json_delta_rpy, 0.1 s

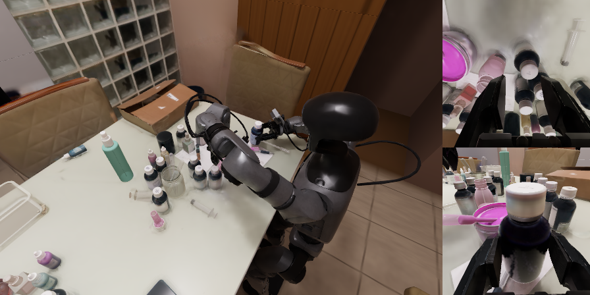R 278 -152 84, 68 72 -14, 72 -69 1, 48. L 287 85 142, -1 0 -100, -8 100 0, 39. Camera 22 442 654, 41 -57 -72, -81 -59 0

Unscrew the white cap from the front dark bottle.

{"right": {"position": {"x": 13.5, "y": -5.5, "z": -0.8}, "rotation": {"roll": 0.0, "pitch": -0.1, "yaw": -0.9}, "grip": 0.06}, "left": {"position": {"x": 1.1, "y": 1.0, "z": 0.5}, "rotation": {"roll": -0.2, "pitch": -0.2, "yaw": 0.6}, "grip": 0.50}}
